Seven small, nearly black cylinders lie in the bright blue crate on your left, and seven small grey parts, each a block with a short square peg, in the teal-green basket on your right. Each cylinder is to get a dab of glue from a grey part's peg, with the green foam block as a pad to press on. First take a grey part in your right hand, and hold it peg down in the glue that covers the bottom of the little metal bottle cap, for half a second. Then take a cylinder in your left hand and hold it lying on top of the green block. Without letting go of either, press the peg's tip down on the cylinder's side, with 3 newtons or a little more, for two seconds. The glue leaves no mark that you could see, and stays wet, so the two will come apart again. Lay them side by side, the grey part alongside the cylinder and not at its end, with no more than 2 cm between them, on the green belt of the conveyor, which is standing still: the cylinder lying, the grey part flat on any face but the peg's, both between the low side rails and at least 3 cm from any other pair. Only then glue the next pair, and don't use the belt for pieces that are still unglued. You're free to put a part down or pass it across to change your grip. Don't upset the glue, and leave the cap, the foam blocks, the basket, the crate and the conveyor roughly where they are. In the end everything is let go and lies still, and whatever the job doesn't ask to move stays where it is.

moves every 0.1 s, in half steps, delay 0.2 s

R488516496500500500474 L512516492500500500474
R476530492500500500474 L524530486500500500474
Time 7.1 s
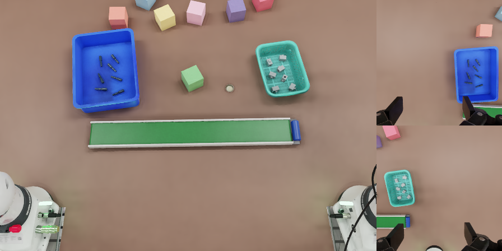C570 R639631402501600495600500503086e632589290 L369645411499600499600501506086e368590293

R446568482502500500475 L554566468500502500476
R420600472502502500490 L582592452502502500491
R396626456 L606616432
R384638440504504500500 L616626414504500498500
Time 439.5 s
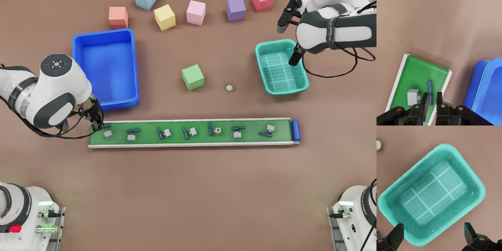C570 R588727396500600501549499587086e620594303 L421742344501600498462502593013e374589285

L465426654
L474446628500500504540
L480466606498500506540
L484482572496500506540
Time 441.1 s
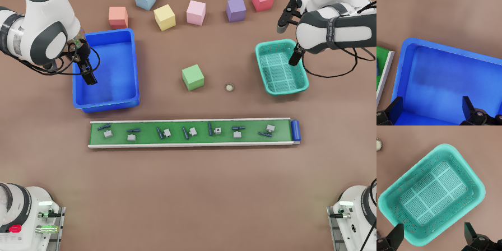C570 R588727396500600501549499587086e620594303 L416725379501600499463501593086e375590291

L498494494
L498494496
L496496496
L494498496
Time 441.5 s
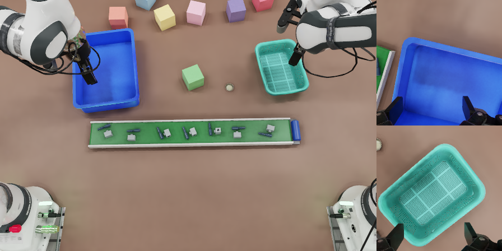C570 R588727396500600501549499587086e620594303 L416724379501600499463501593086e375590290

L494500496
L496502496
L498502498
hold
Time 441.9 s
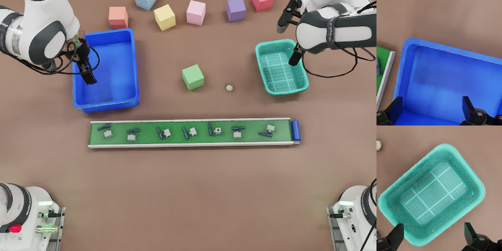C570 R588727396500600501549499587086e620594303 L416724379501600500463501593086e374590290

hold
hold
hold
hold
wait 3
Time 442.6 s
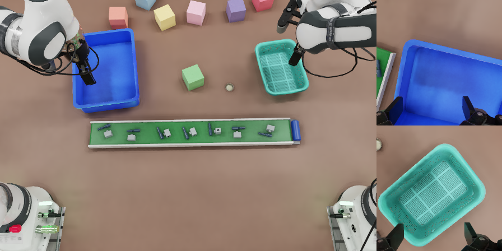C570 R588727396500600501549499587086e620594303 L415724378500600500463500593085e374590289

hold
hold
hold
hold
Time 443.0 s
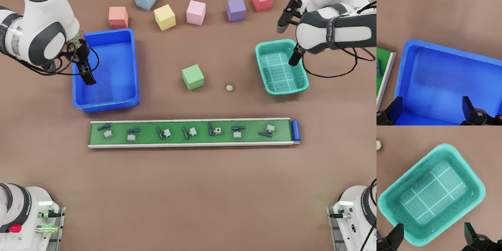C570 R588727396500600501549499587086e620594303 L416724378500600500463500593085e374590289

hold
hold
hold
hold
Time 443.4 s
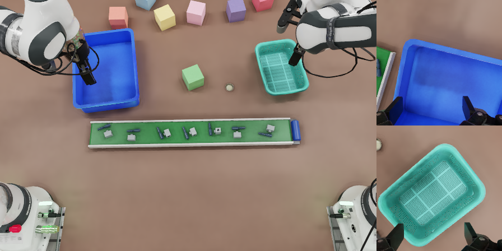C570 R588727396500600501549499587086e620594303 L416724379500600500463500593085e374590289

done
